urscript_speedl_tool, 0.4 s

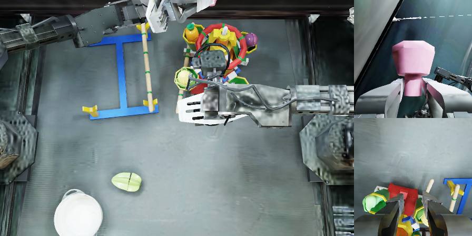R 76 712 195, -3 98 18, -99 -1 -10, 25. L 67 540 389, 91 -41 -3, -21 -41 -88, 24. Camera 908, 0 97 26, 100 0 0

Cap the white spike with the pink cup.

speedl(in_tool([0.000, 0.000, 0.000, 0.00, 0.00, 0.00]), a=5) # right
rq_move(153) # right
speedl(in_tool([-0.062, -0.005, 0.040, -0.14, 0.23, 0.64]), a=5) # left
rq_move(255) # left
